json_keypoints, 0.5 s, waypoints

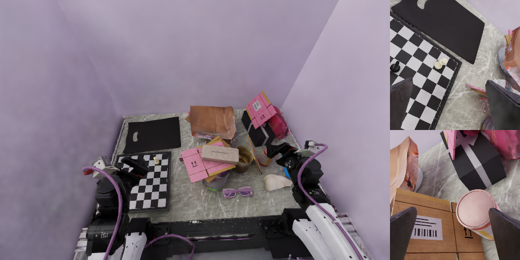R 290 -309 185, 98 -9 -17, -16 -87 -47, 88. L 203 320 259, 93 22 -30, 35 -79 51, 88. Camera -82 72 826, 63 -1 -78, -5 -100 -3
{"right": {"points": [172.0, -297.7, 204.6, 298.5, -261.9, 210.2, 281.1, -355.7, 159.2]}, "left": {"points": [91.5, 293.2, 294.2, 221.9, 277.1, 286.2, 184.1, 362.2, 231.1]}}

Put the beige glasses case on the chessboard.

{"left": {"points": [101.8, 288.4, 318.5, 224.8, 249.4, 292.5, 199.6, 346.7, 252.4]}}
